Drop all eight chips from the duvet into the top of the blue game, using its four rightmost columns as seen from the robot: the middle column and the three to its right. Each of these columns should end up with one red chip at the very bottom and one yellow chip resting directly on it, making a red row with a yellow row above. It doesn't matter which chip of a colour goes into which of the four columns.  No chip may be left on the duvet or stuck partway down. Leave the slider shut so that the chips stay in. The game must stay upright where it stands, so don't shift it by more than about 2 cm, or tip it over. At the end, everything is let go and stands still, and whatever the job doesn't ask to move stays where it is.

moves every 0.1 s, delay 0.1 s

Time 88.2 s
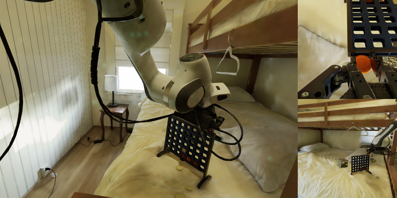C516 R569573389544582536437500578030e462468304

hold
hold
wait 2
R499503499
R499504499499500501490
R499506499
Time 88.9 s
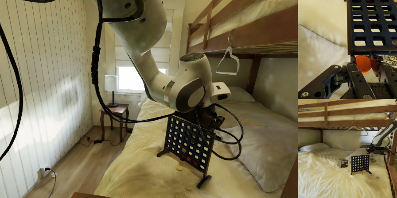C516 R570573390545582536437500578030e462468304

R499506499
R499506499
R499506499499500501490
R499504499
R499502499
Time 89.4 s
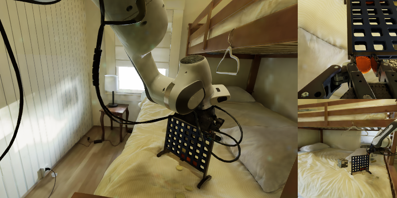C516 R569575389544583536437500578030e463469305

hold
hold
hold
R500500500499500500522
R500500499499500500522
R499500499499500500522
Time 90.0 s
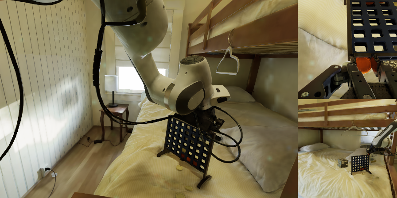C516 R569575389544583536437500578033e463469305

R499500499499500500514
R495495495497498501505
R490490491495496501500
R483489484489492502500
R476487477484488502500
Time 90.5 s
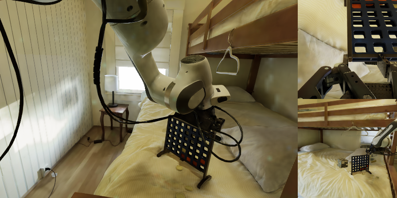C516 R569575389542584534436501577052e463468305

R472492473480485502500
R471497471479484502500
R472506472478483503500
R474513472477482503500
R477518475477482503500
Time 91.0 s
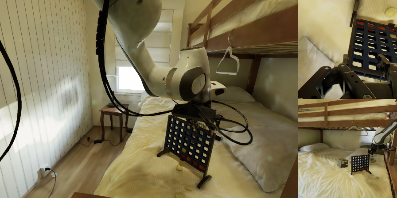C516 R561576381533592520423514562052e459466302

R481520477477482502500
R484522480477481502500
R488524483476481502500
R491527486476481503500
R493529488476482503500
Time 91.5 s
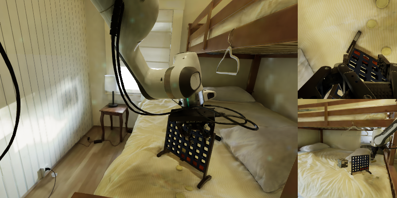C516 R552584373526596498411525538052e459466303

R494530490477482503500
R495530490477482503500
R494529490477481503500
R494529490476481503500
R492528491476481503500
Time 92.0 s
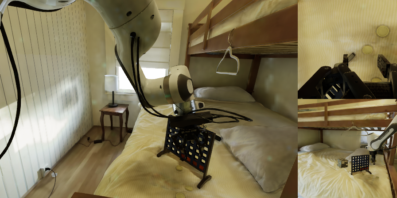C516 R548596368524594476404527510052e463471311

R492527491476481502500
R491527491477481502500
R490526491477481503500
R490526490477482503500
R490526490476482503500
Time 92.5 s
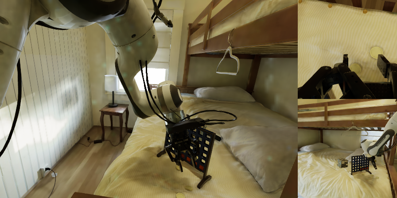C516 R543606364527585455404521481052e465477320

R490526491476481503500
R491527492476481503500
R492527492478482503500
R494527492479483503500
R497525493482485502500
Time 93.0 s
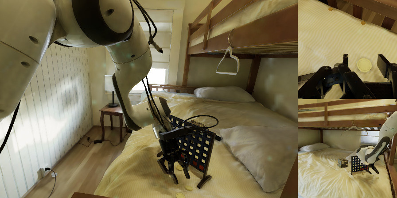C516 R537616359535571439410507457052e466484329

R500523494485487502500
R502515497490491501500
R504512498493494501500
R506510498495495501500
R506506499496496500500
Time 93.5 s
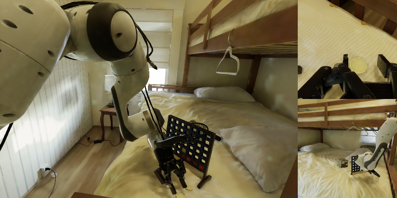C516 R536624357540563433416497446052e467491336

R505507499497497500500
R504507499498497500500
R503506500498497500500
R503507501499497500500
R503508502
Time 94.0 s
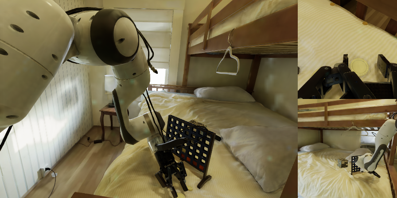C516 R537627355541561432416495446052e468493337

R503507502
R502508502
R502509502
R502508503
R502506504
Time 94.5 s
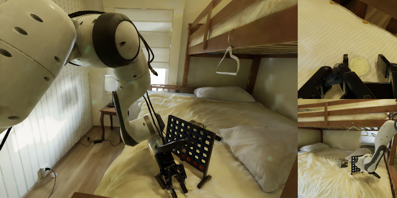C516 R537628355541561432416494445052e469495338

R503505504
R503504504
R502503504
R502503503
R501503503
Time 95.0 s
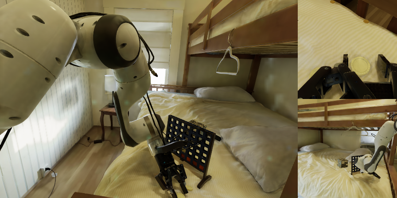C516 R537629355541561432417494445052e469495338

R501503502
hold
hold
hold
hold
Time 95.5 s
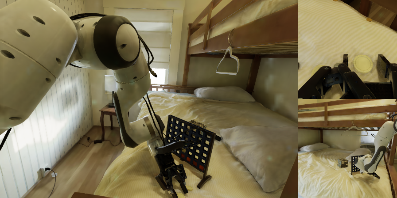C516 R537630356542561433418495443052e469496338

hold
R499499499500501499460
R499499499500501499460
R499499499500501499460
R499499499500500500461
R499499499500500500470
